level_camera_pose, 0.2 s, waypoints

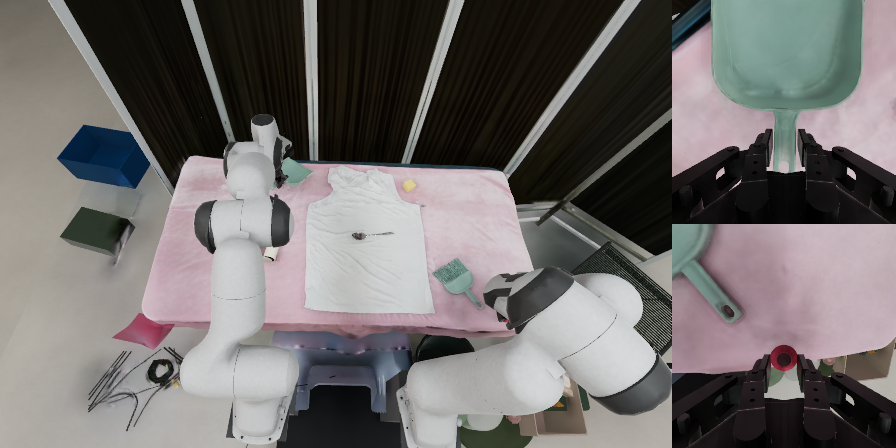R 581 1104 295, 2 100 -2, 99 -2 -10, 26. L -216 1101 830, 0 100 0, 81 0 -59, 25. Camera 1164, 2 86 50, 100 -2 0
R645776324502600498599498490026 L446775457500600500581500441025

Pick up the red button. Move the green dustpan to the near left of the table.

R645776324502600498599498490000 L446775457500600500581500441000
